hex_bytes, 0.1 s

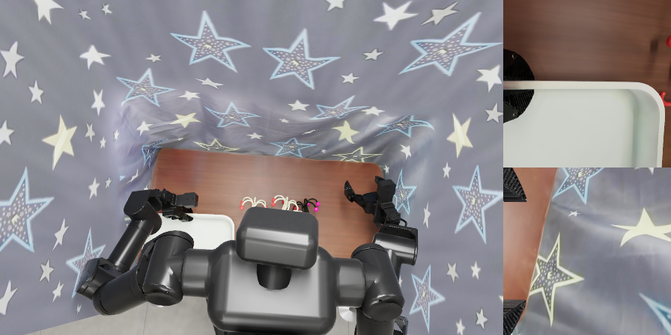R 416 1195 344, -14 58 80, 99 0 17, 105. L -247 1352 228, 34 93 -12, -2 -12 -99, 7. Camera 1396, 1 95 31, 100 -1 0

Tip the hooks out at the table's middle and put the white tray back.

8008008008008008000008078047FC7FE81480BA82
